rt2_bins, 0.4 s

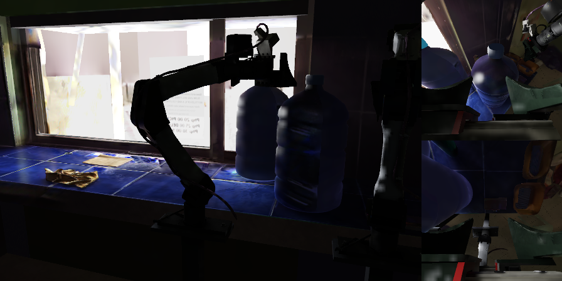R 275 -294 327, 49 -1 -87, 0 -100 1, 87. L 257 38 428, 75 -66 -1, -66 -75 0, 86. Camera -852 -73 475, 93 30 -22, 31 -95 0

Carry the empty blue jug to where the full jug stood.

0 128 128 128 128 128 128 0 135 113 125 130 128 124 1
